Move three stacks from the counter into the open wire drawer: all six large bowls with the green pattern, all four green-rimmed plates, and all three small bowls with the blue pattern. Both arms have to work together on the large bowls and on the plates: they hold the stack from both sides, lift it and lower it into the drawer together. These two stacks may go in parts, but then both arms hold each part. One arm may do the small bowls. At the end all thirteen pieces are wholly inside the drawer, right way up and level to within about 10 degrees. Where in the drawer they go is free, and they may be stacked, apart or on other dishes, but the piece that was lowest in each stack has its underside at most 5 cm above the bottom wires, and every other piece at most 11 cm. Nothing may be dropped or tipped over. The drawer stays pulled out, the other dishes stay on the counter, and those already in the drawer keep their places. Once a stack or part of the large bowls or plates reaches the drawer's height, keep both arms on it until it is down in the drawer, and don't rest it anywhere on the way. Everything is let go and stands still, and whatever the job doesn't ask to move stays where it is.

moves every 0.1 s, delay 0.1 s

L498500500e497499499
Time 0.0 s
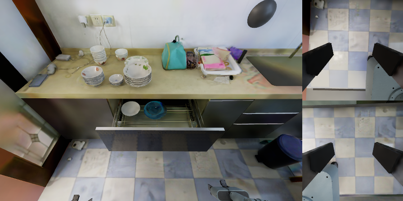C548 R606745286501594534600499499088e611641177 L403746269499594533600500501088e398636163 E500548

R498497506 L491497503502500499500e489497498
R497497506 L482495501504500498500e479494494
R498498504 L473493500505500498500e469490491
R499498504 L465489500506501498500e459485491
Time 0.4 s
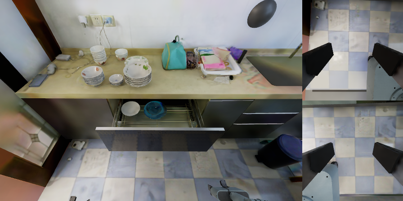C548 R606745286501594534600499499088e611641177 L397745268501593536600498501088e390633160 E500548

R499498503 L459483503507502497500e450480491
R499498502 L456477506508502496500e444475493
R499499502 L455470510509502496500e439469495
L456463514510503495500e436462499
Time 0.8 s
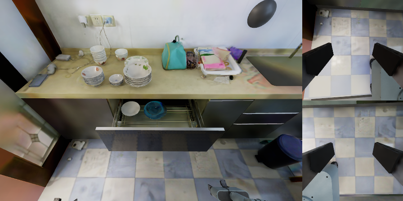C548 R606745286501594534600499499088e611641177 L380737269508588547600493498088e368622158 E500548

L460455520511503494500e434456505
L466447526511504493500e434451512
L474441531512505492500e436448521
L483437537512504491500e440445529
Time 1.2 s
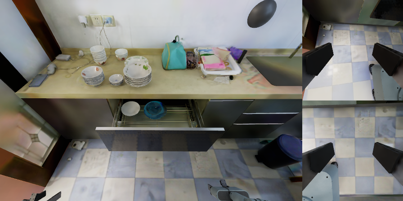C548 R606745286501594534600499499088e611641177 L367719277518579558598484492088e345606161 E500548

L494436540511505491500e445445537
L506435542511505490500e452446545
L516437542510505488500e460448551
L524440542508504487500e466450559
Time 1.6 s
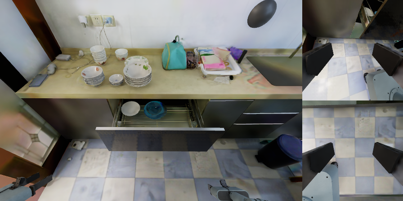C548 R606745287501594534600499499088e611641177 L366689296535562570593469481088e322582179 E500548

L531445539507504487500e474455561
L536450536506504487500e483462561
L539457532504503488500e490468561
L541463528503502488500e496474559
